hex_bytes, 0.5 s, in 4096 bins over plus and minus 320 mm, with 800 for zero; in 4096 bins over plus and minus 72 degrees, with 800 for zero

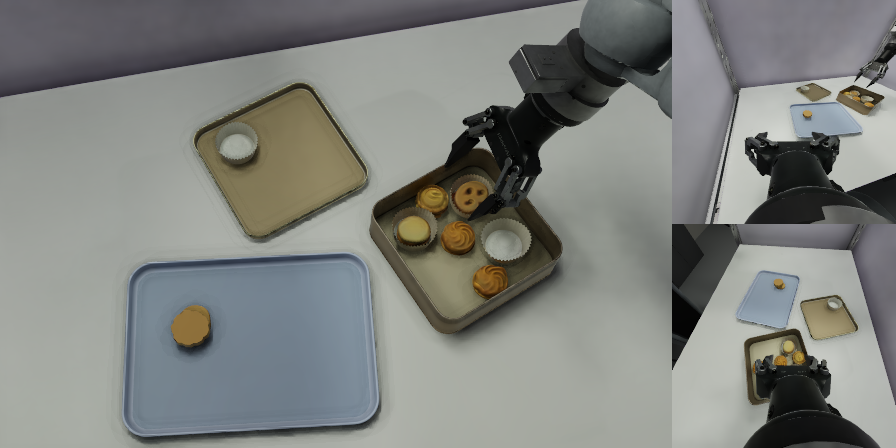R 149 897 450, -46 88 -15, -31 1 95, 74. L -292 842 98, 5 60 80, 100 -1 -5, 102. Camera 1005, 0 91 41, 100 0 0

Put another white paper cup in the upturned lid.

6C86F17598937816BE450800800800800800800000
